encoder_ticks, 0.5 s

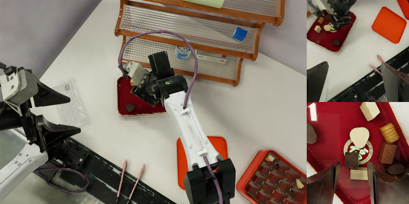R joints 49 141 124 -49 -22 -42, 341 131 51, -1 54 -84, 100 6 2, 43. L joints -2 35 69 -68 35 5, 135 213 319, 70 -56 -44, -50 -83 24, 86. Camera 150 -2 761, 23 14 -96, 51 -86 0
2605,3649,3456,1492,1801,1569,43,2027,2447,2833,1279,2447,2108,86

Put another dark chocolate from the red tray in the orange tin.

2607,3654,3415,1529,1805,1584,42,2027,2447,2833,1279,2447,2108,86
